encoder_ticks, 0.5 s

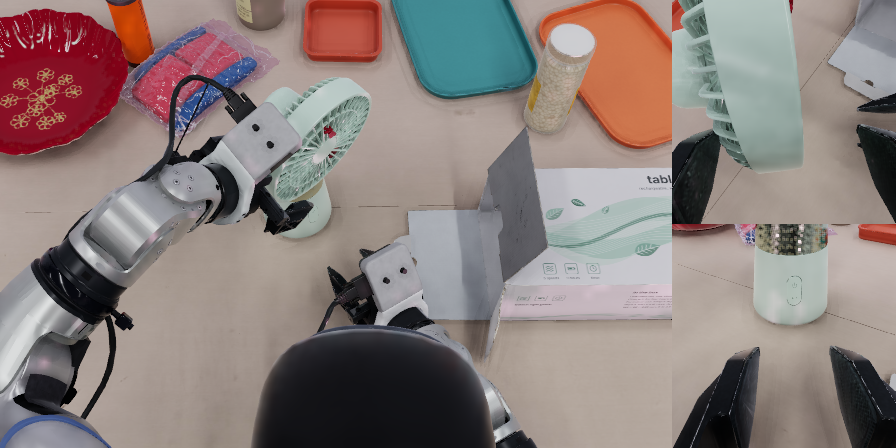R joints -25 -13 26 -2 18 25 0, 357 12 52, 80 55 -26, 57 -82 1, 39. L joints -69 56 -34 -5 -56 63 -13, 387 86 175, 62 -46 -63, -72 -66 -21, 77. Camera -60 14 815, 52 2 -85, 5 -100 1
1764,1903,2345,2021,2250,2328,2051,39,1259,2687,1657,1992,1415,2762,1896,77

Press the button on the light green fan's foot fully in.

1773,1899,2346,2011,2256,2331,2048,40,1283,2808,1775,1875,1312,2818,1915,78
